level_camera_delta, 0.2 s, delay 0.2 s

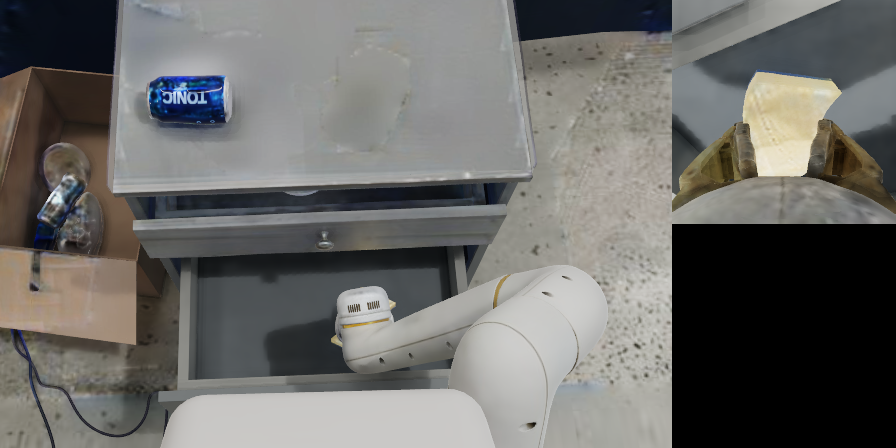R 49 1464 399, 1 96 27, -95 -8 29, 59. Camera 1083, 0 93 38, 100 0 0

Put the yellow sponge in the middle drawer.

R500536497499500500481
